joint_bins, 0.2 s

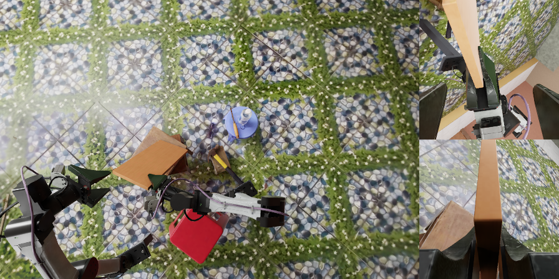R joints 56 66 41 19 14 -34, 269 -22 634, 75 66 -11, 59 -57 58, 15. L joints -17 109 139 -90 32 -58, 323 92 742, 26 -63 -73, 44 -60 67, 87. Camera 165 -240 1483, 15 -8 -99, -49 -87 0

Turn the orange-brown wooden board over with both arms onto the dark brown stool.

128 128 127 129 127 127 0 128 128 128 128 128 128 255
